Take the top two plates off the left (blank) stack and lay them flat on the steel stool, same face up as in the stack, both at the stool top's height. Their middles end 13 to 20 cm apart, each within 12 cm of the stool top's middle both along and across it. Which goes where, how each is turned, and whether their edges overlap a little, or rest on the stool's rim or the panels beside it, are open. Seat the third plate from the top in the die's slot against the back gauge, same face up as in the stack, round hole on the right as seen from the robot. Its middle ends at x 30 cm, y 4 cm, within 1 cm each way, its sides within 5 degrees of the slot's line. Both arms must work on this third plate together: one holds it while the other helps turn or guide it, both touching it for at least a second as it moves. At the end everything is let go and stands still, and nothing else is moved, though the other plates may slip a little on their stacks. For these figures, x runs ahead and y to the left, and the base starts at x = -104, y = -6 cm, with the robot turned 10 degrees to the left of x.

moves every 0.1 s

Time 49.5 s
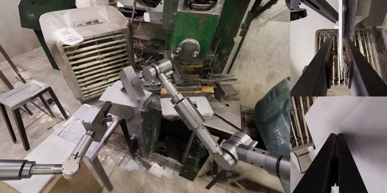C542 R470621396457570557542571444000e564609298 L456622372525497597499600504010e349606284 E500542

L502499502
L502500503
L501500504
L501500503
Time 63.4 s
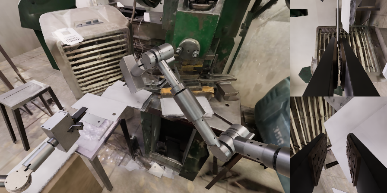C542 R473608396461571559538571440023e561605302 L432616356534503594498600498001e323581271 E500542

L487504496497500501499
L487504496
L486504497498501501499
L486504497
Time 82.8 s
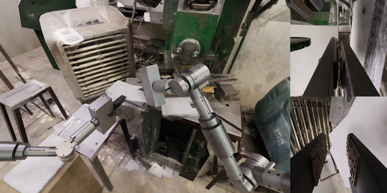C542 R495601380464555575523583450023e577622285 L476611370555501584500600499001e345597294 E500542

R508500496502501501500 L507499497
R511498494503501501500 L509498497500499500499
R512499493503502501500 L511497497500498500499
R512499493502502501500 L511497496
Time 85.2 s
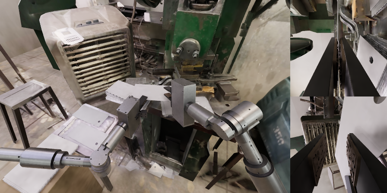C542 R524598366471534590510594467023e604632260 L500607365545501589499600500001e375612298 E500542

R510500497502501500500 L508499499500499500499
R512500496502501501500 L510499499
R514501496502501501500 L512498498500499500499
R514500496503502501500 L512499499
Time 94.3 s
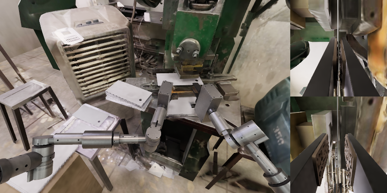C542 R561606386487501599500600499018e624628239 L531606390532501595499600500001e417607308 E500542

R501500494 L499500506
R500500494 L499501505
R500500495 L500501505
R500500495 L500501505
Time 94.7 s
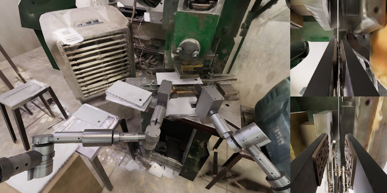C542 R561606383487501599500600499018e624628236 L531607392532501595499600500001e417606308 E500542

R500501495 L499500504
R500500497 L500500503
R500500497 L500500503
R500500496 L500501503
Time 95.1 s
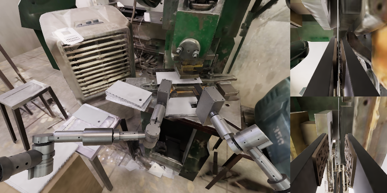C542 R561606382487501599500600499018e624627234 L531607394532501595499600500001e417606309 E500542

R500501496 L500501504
R500500496 L499500504
R501500496 L499500504
R500500496 L499501504
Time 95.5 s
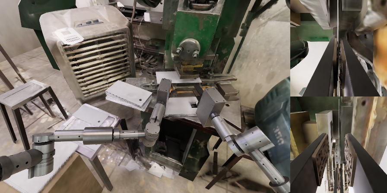C542 R562606380487501599500600499018e624627233 L531607395532501595499600500001e417605309 E500542

R500500496 L500501504
R500500496 L500500504
R500500497 L500500502
hold
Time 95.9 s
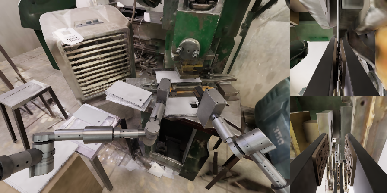C542 R562606379487501599500600499018e624627231 L531607397532501595499600500001e417605310 E500542

hold
hold
hold
L500500500500500500519
L500500500500500500519
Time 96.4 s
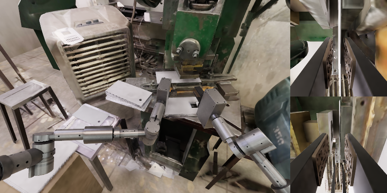C542 R562606379487501599500600499018e624627231 L531607397532500595500600500016e417605310 E500542

L500500500500500500507
hold
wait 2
L499501499
L499502499
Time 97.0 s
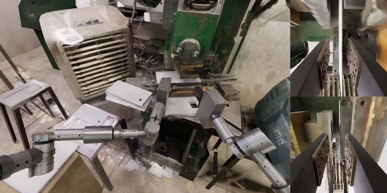C542 R562606379487501599500600499018e624627231 L531606396532500595500600500020e417605310 E500542

L498502495
L497501492
L497501492
L497501493
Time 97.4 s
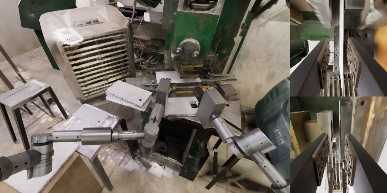C542 R562606379487501599500600499018e624627231 L530606394532500595501600500020e416606309 E500542

L498501493
L498501494
L498501495
L498501496
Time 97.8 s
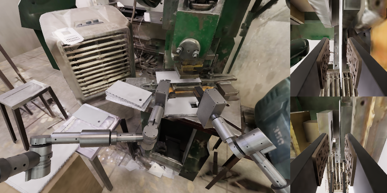C542 R562606379487501599500600499018e624627231 L529606392532500595501600500020e415607308 E500542

L499500496
L499500496
L499501496
L498501496
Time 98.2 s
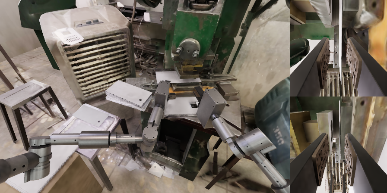C542 R562606379487501599500600499018e624627231 L529606390532500595501600500020e414608308 E500542

L498501496
L499501496
L499501496
L498500497
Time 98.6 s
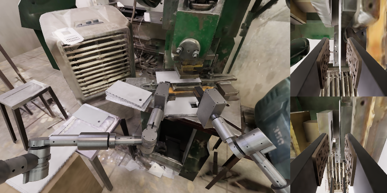C542 R562606379487501599500600499018e624627231 L528606388532500595501600500020e413608307 E500542

L498500496
L499501496
L499501497
L499500498
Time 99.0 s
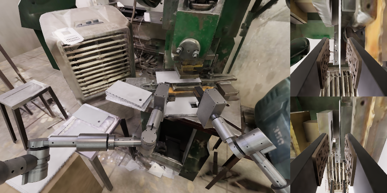C542 R562606379487501599500600499018e624627231 L528606387532500595501600500020e413609306 E500542

hold
hold
hold
hold
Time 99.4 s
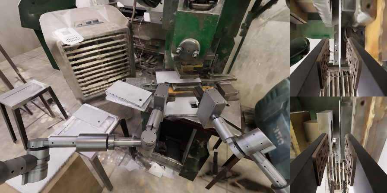C542 R562606379487501599500600499018e624627231 L527606387532500595501600500020e413609306 E500542

hold
hold
hold
hold
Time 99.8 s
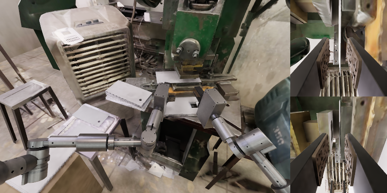C542 R562606379487501599500600499018e624627231 L527606387532500595501600500020e413609306 E500542

hold
hold
hold
hold
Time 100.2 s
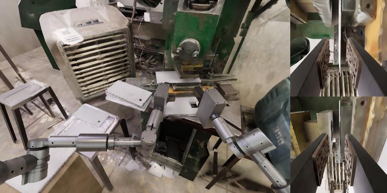C542 R562606379487501599500600499018e624627231 L527606387532500595501600500020e413609306 E500542

done
